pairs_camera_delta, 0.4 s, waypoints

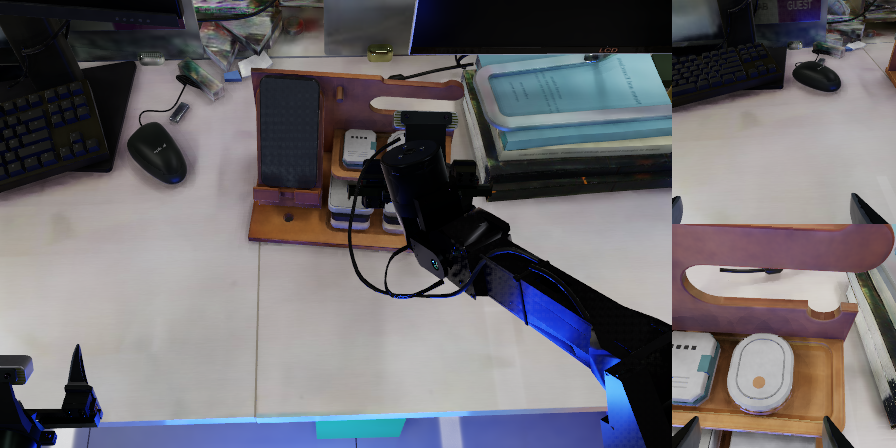R 99 -73 883, -1 -45 89, 100 1 1, 64. L -330 145 755, -3 -72 69, 100 1 6, 88. Camera 854, 1 -49 -87

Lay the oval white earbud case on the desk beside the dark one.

R: position x=-5 y=-8 z=+4 rotation rx=-1.5 ry=+0.5 rz=+0.9 grip=-1
